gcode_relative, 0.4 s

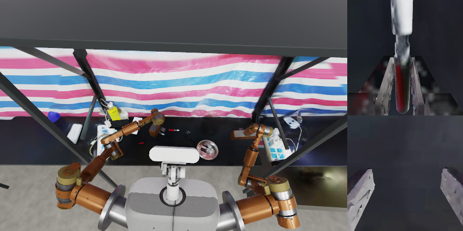R 481 -423 118, 26 0 -97, 12 -99 3, 44. L 537 142 44, 4 -2 -100, -94 34 -4, 10. Camera -132 -15 1280, 55 4 -83, 6 -100 0

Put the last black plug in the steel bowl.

T1 G91 G1 X0.0 Y0.0 Z0.0 A0.0 B0.0 C0.0 S43.7
T2 G91 G1 X-17.7 Y-51.8 Z51.6 A-8.0 B-9.7 C0.6 S2.3
